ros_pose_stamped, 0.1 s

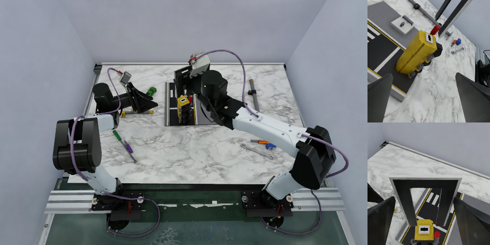R 400 29 296, 89 46 -9, 46 -89 1, 78. L 373 166 180, 39 -92 -3, -75 -34 57, 85. Camera -108 40 840, 49 -1 -87, -1 -100 0
right_pose: {position: {x: 0.3996, y: 0.0288, z: 0.2957}, orientation: {x: -0.718, y: -0.178, z: -0.655, w: 0.155}}
right_gripper: {position: 0.0776}
left_pose: {position: {x: 0.3731, y: 0.1664, z: 0.1800}, orientation: {x: 0.690, y: -0.199, z: 0.440, w: 0.540}}
left_gripper: {position: 0.0850}

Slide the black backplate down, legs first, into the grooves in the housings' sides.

right_pose: {position: {x: 0.3996, y: 0.0357, z: 0.3051}, orientation: {x: -0.683, y: -0.168, z: -0.692, w: 0.165}}
right_gripper: {position: 0.0373}
left_pose: {position: {x: 0.3732, y: 0.1663, z: 0.1799}, orientation: {x: 0.690, y: -0.198, z: 0.439, w: 0.540}}
left_gripper: {position: 0.0860}
